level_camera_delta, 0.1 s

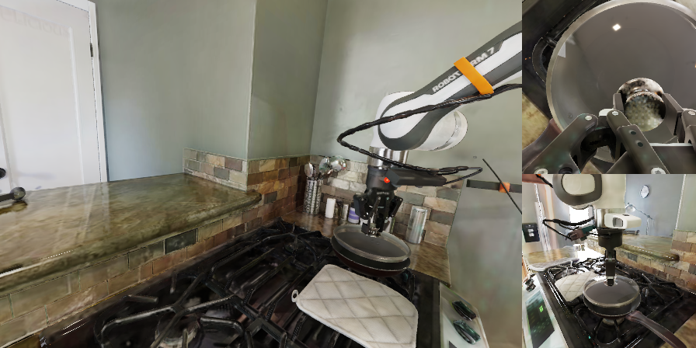R 322 239 554, -1 100 0, -97 -1 -24, 41. Camera 407, 1 20 98, 100 -7 0

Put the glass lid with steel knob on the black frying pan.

R502515504500500499460
